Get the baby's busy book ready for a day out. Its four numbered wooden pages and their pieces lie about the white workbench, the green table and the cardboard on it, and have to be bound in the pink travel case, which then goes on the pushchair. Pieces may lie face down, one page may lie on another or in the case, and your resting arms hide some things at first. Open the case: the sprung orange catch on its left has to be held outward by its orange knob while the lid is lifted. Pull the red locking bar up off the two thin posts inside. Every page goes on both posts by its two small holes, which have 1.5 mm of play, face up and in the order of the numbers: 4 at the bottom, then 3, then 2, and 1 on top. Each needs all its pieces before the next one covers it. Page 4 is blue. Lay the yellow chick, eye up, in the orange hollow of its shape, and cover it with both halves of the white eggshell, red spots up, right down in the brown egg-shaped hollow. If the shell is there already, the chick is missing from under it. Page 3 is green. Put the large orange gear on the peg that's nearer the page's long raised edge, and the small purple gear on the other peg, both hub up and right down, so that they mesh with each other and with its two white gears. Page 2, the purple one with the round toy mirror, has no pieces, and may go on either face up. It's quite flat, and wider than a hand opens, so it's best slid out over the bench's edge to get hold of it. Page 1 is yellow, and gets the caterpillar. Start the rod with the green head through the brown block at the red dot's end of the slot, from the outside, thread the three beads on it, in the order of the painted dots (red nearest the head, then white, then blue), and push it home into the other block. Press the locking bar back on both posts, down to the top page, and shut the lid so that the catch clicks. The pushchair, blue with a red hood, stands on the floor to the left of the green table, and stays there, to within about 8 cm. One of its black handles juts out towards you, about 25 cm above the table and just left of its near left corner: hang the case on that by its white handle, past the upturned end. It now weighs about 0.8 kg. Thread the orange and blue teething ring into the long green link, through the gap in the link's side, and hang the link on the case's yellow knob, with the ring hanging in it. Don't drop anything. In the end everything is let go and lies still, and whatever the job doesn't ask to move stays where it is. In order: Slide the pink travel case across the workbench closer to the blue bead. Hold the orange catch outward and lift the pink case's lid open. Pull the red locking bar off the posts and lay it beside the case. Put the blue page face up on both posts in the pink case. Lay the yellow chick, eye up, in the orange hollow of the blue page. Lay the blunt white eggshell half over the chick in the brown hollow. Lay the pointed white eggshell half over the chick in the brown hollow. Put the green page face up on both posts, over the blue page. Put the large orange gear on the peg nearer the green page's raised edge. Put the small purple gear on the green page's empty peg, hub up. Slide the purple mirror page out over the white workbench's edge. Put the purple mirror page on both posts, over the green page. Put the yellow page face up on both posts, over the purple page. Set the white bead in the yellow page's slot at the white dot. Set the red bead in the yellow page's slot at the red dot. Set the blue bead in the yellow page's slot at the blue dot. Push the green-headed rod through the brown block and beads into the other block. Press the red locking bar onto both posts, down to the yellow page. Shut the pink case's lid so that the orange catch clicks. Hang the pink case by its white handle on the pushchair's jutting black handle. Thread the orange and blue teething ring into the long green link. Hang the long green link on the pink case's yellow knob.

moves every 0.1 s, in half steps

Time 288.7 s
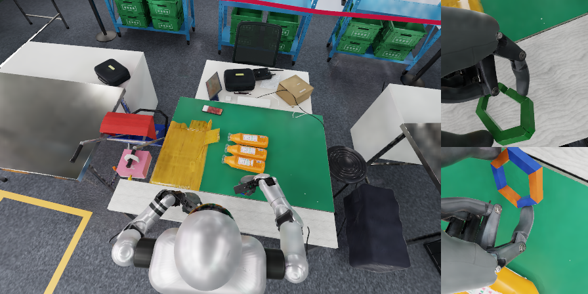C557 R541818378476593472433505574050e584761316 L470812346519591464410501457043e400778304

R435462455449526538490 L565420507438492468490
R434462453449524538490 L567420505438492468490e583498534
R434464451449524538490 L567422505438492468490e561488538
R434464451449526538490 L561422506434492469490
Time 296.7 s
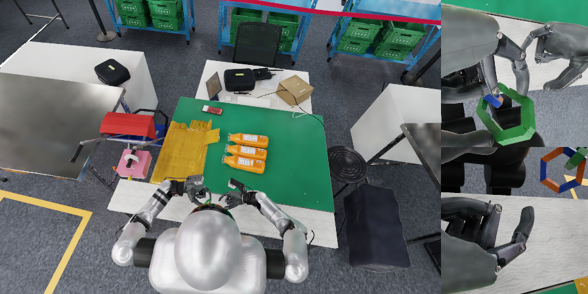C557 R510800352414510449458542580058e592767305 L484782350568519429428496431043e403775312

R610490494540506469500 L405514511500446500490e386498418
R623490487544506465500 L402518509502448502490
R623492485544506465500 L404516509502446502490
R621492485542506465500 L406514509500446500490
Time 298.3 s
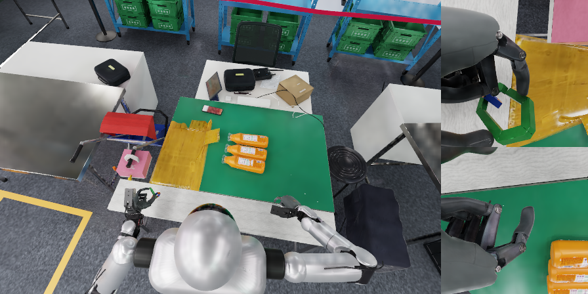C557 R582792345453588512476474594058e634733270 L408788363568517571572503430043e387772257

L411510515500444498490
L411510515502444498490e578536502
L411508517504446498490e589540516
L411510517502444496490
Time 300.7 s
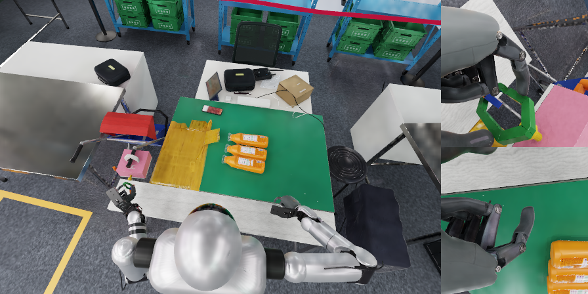C557 R582792345453588512476474594058e634733270 L375791373506514599600502494043e412784271

L507502540498498502490
L507496546e528506550
L505494540e535504546
L504496534
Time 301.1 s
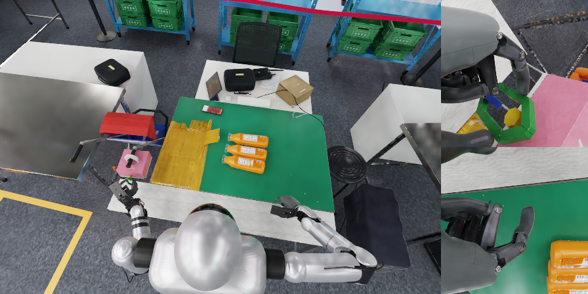C557 R582792345453588512476474594058e634733270 L376791381505515599600503494043e416785280

L504496532
L502502524
L501508516e536500527
L501512510e542498523
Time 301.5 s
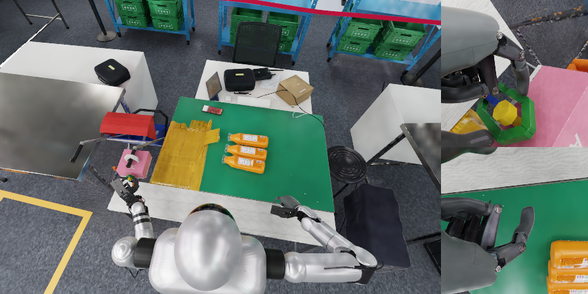C557 R582792345453588512476474594058e634733270 L376793385506515599600504494043e420785284

L502518504
L500508502
hold
L500498500502500500517
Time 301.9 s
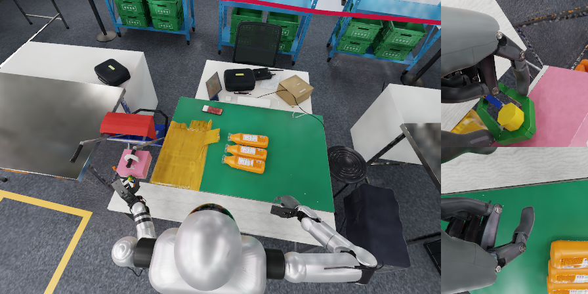C557 R581792345453588512476474594058e634733270 L376795385505515599600503494043e422785286

L500498500502500500517
L500498498500500500515
L500498496500500500505e518498503
L498498476e521500484
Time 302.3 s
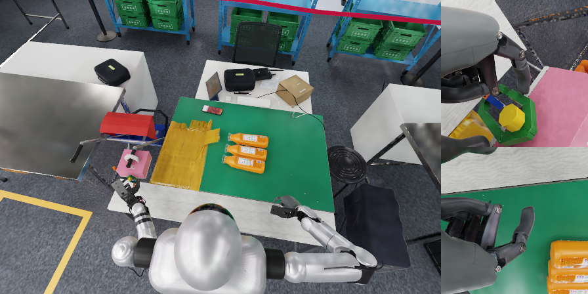C557 R581792345453588512476474594058e634733270 L376795384505515599600504494053e424785285

L497498462
L495500458
L498500476
L499500480
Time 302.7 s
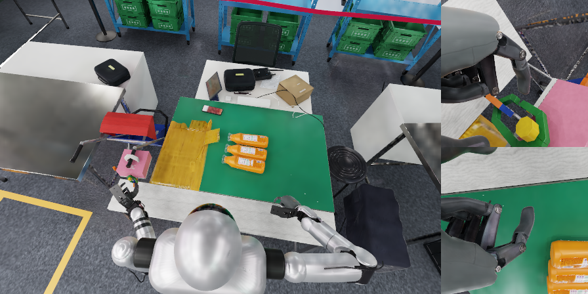C557 R581792345453588512476474594058e634733270 L376795378505515599600503494053e425785280

L499500480
L496500478
L499498484
L499500486
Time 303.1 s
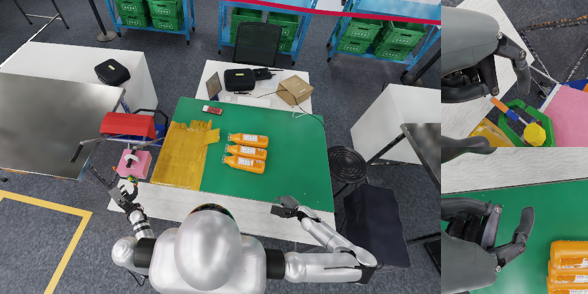C557 R581792345453588512476474594058e634733270 L375795374505515599600503494053e426785277

L499500488
L497498488
L499498488
L499498488
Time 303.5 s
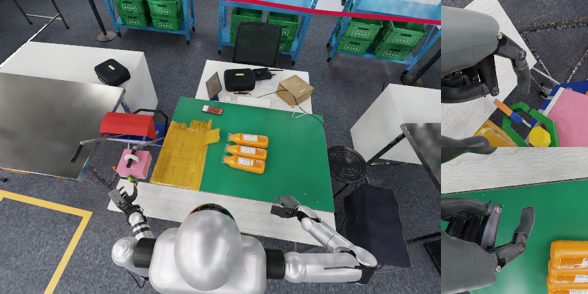C557 R581792345453588512476474594058e634733270 L375795372505515599600503494053e426784275

L499498492
hold
hold
hold
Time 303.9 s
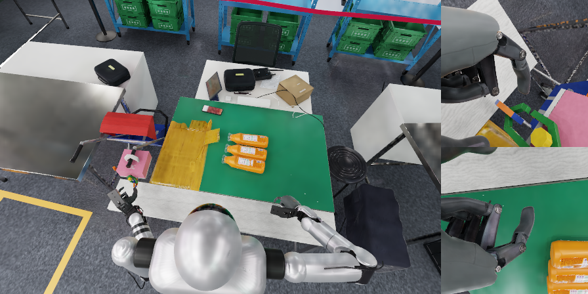C557 R581792345453588512476474594058e634733270 L375795371505515599600503494053e426784274

hold
hold
hold
hold
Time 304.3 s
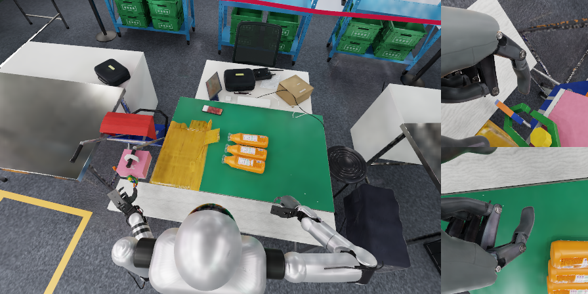C557 R581792345453588512476474594058e634733270 L375795371505515599600503494053e426784274

hold
hold
hold
hold
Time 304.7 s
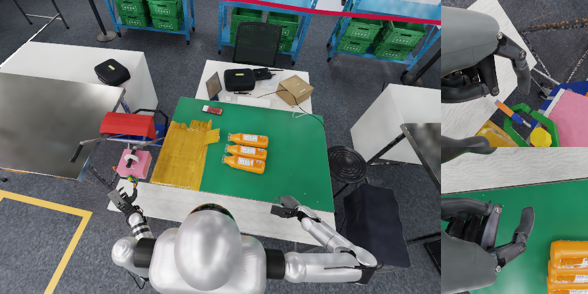C557 R581792345453588512476474594058e634733270 L375795371505515599600503494053e426784274

hold
hold
hold
